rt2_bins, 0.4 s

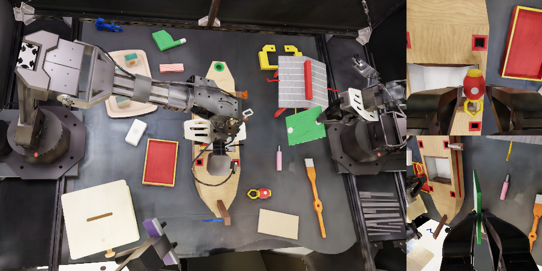R 4 -230 224, 5 53 -85, -1 -85 -53, 5. L -15 48 106, 1 7 -100, -2 100 7, 27. Camera -255 197 861, 31 -18 -93, -4 -98 18

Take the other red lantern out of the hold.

0 128 128 128 128 128 128 255 122 163 129 127 129 90 255
